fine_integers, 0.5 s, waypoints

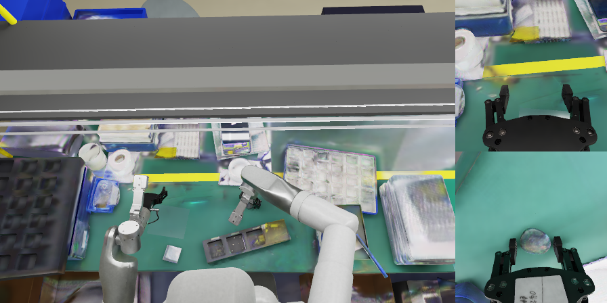R 442 -124 14, 0 0 -100, 57 82 1, 49. L 459 232 201, 79 -10 -60, -14 -99 -2, 70. Camera 49 -35 1315, 44 -1 -90, -7 -100 -2
44203,-12352,1358,9292,29988,79,4899,45923,23172,20113,27649,-1998,13783,6980

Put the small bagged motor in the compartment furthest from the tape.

44114,-12355,1046,9291,29979,-33,3148,45923,23172,20113,27649,-1998,13783,6980
